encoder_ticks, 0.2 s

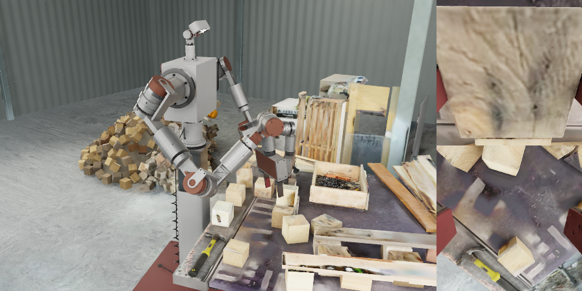R joints 145 -66 -111 -94 50 125 -11, 472 -320 265, 13 12 -98, 68 -73 0, 84. L joints -117 -97 145 -82 -19 103 -57, 469 133 88, 0 0 -100, -1 -100 0, 83. Torso joints 205. Base. Head 0 57. Camera 682 -1697 950, -29 89 -34, 95 31 0
3694,1299,784,974,2614,3475,1928,84,718,941,3702,1116,1837,3221,1395,83,205,0,0,2048,2048,2700

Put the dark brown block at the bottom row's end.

3694,1299,784,974,2614,3475,1928,84,716,941,3702,1112,1836,3225,1394,68,205,0,0,2048,2048,2699
